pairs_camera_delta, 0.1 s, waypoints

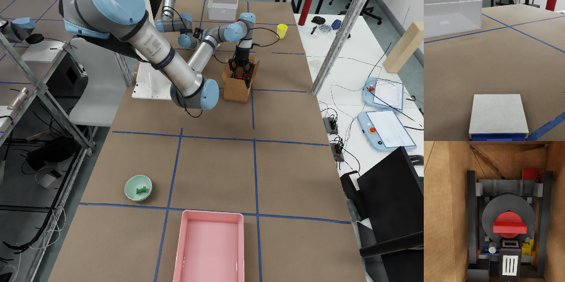R 156 -369 1303, -5 74 67, 96 21 -16, 45. L -31 -686 1662, 46 -23 86, 83 46 -32, 48. Camera 1010, 0 -57 -82

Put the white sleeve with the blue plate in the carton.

R: position x=+0 y=-35 z=-85 rotation rx=+5.7 ry=+1.0 rz=-0.8 grip=-1 | L: position x=+9 y=-8 z=+15 rotation rx=-0.1 ry=+0.0 rz=+0.4 grip=-4
